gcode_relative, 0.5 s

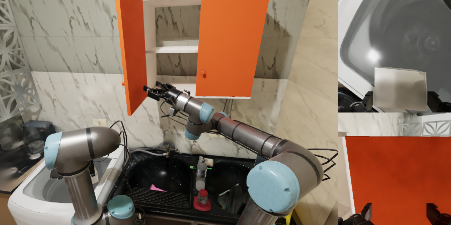R 264 215 764, 41 88 25, -91 42 0, 88. L 295 643 150, 7 3 -100, 80 60 8, 88. Camera -545 1 996, 90 14 -41, 15 -99 0

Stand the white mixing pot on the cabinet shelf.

T2 G91 G1 X0.9 Y0.2 Z-4.8
